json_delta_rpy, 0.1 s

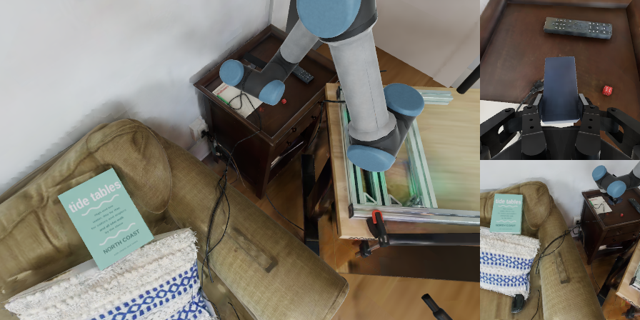R 384 -244 243, -33 -54 -78, -84 54 -1, 41. Camera 412 562 1165, 3 -46 -89, -100 -7 0

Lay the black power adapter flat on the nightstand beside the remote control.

{"arm": {"position": {"x": -8.9, "y": -6.0, "z": -0.1}, "rotation": {"roll": -0.1, "pitch": 0.1, "yaw": -0.8}, "grip": 0.01}}
